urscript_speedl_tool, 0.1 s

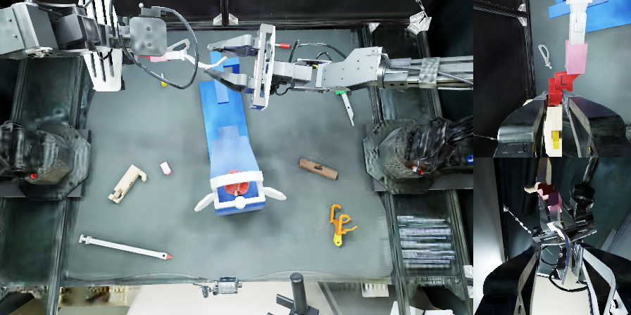R -41 481 305, -99 -15 7, -9 19 -98, 35. L -183 478 333, 23 84 49, 3 50 -87, 14. Camera 812, 1 97 25, 100 -1 0

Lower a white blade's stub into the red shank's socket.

speedl(in_tool([0.000, 0.000, 0.000, 0.00, 0.00, 0.00]), a=5) # right
rq_move(101) # right
speedl(in_tool([0.000, 0.000, 0.000, 0.00, 0.00, 0.00]), a=5) # left
rq_move(255) # left
